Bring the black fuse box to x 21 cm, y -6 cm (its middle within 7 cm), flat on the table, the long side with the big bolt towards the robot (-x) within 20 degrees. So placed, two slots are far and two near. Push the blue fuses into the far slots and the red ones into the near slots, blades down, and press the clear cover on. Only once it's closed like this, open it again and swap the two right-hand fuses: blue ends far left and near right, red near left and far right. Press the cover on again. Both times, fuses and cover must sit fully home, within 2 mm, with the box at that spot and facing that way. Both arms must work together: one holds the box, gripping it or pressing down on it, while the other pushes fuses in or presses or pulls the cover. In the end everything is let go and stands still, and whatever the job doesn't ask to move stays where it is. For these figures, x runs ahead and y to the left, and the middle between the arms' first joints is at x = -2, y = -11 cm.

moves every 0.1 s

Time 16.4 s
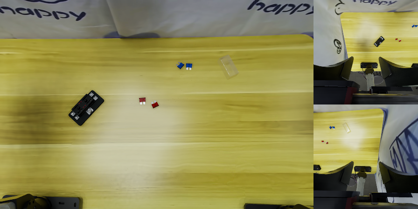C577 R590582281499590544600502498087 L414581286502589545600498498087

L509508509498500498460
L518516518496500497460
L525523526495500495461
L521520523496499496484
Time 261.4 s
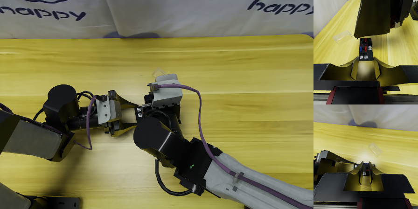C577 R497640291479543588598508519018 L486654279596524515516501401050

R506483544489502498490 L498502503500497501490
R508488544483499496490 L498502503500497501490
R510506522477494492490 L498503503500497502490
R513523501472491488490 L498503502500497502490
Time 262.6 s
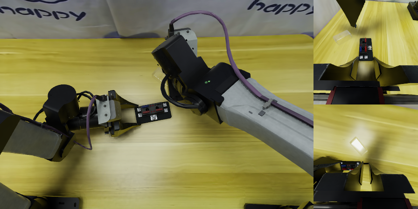C577 R512645297488587547598504518018 L486654279596524515516501401050

R513506471478495497490 L498503503500497502490
R510506475481495497490 L498502503500497501490
R507507478483496498490 L498502503500497501490
R505508483486496498490 L498502503500497501490
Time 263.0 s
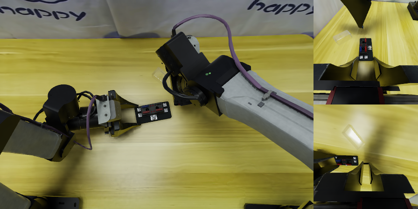C577 R515648292490593534598504519018 L486654279596524515516501401050

R505509486488497498490 L498503502500497502490
R503507489490497498490 L498503503500497502490
R502503491492497499490 L497503503500497502490
R501501492493497499490 L497502504500497501490
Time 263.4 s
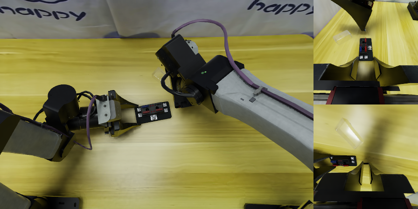C577 R516651290492595530598502519018 L486654279596524515516501401050

R501501493493497499490 L498502503500497501490
R502504492493498499490 L498502503500497501490
R502504492492498499490 L498502503500497501490
R502501492493498499490 L498503503500497502490
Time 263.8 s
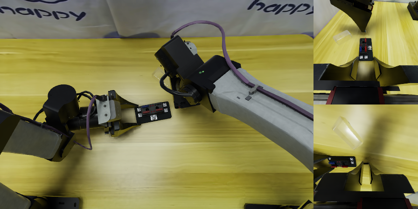C577 R516653290493596528598501519018 L486654279596524515516501401050

R501499492494498500490 L498503502500497502490
R501497493494498500490 L498502503500497501490
R501497493494498500490 L497502504500497501490
R501496493494498500490 L497502504500497501490
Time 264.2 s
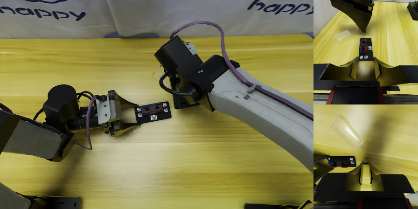C577 R516653289493596527598502520018 L486654279596524515516501401050

R501497494495498500490 L498503503500497502490
R502499495496498500490 L498502503500497501490
R502500496 L498502503500497501490
R501501497 L498502503500497501490
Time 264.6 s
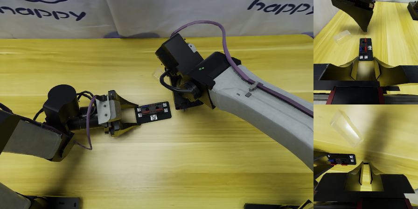C577 R516653288493597523598502521018 L486654279596524515516501401050

L498503503500497502490
L498503503500497502490
L498503503500497501490
L497502504500497501490
L497502503500497501490
L498503503500497502490
R500503501500500499490 L498503502500497502490
R501507500499500499490 L498502503500497501490
R501508499 L497502504500497501490
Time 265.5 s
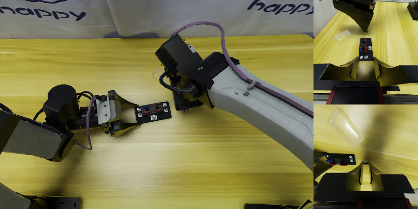C577 R516654287493597521598502522018 L486654279596524515516501401050

R501508499499500498490 L497502504500497501490
R501506499 L498503502500497502490
R501505499 L498502503500497501490
R501504500500500499516 L498502503500497501490
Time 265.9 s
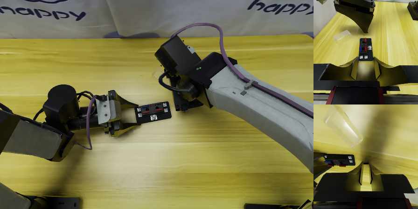C577 R517655287494598521598502522018 L486654279596524515516501401050

R501503500500500500516 L497502503500497501490
R501502500500500500513 L498503502500497502490
R500500501 L498503503500497502490
R496477505506501505500 L498502503500497501490
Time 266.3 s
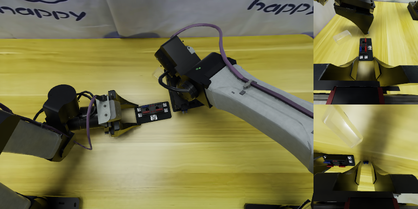C577 R517655287494598520598501522032 L486654279596524515516501401050

R492454510512501509500 L497502504500497501490
R487437514518500513500 L498502503500497501490
R483426516523498515500 L498503503500497502490
R479441518526497513500 L498503503500497502490
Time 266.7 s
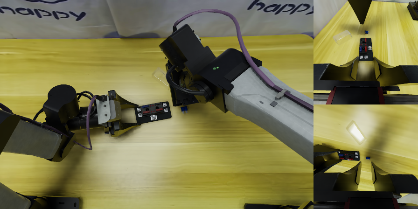C577 R514640291484593533597509523032 L486654279596524515516501401050

R476463520528497510500 L498502503500497501490
R473480520529497507500 L497502503500497501490
R472485522531498506500 L498502503500497501490
R470476526534499509500 L498503503500497502490
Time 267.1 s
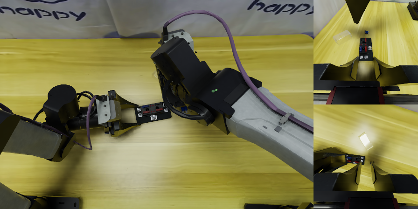C577 R507639293478584550595507530032 L486654279596524515516501401050

R469465528536500511500 L498503503500497502490
R469459525537502513500 L498502503500497501490
R469455523538503515500 L497502504500497501490
R472456517538505516500 L497502503500497501490
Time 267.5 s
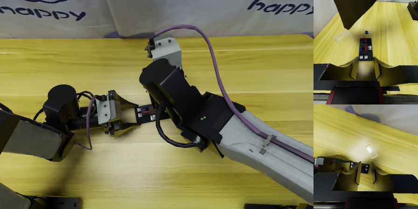C577 R499637296472566569594504534032 L486654279596524515516501401050

R474456513537506517500 L498503503500497502490
R478458507537509518500 L498502503500497501490
R481459502536510520500 L498502503500497501490
R490469491535513521500 L498502503500497501490
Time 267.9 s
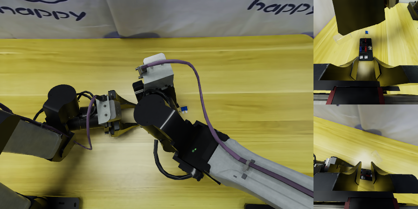C577 R492634294468541585594502534032 L486654279596524515516501401050

R499479483533515522500 L498503503500497502490
R511490477528516520500 L498503503500497502490
R518490478523516519500 L498502503500497501490
R518481486519514519500 L497502504500497501490
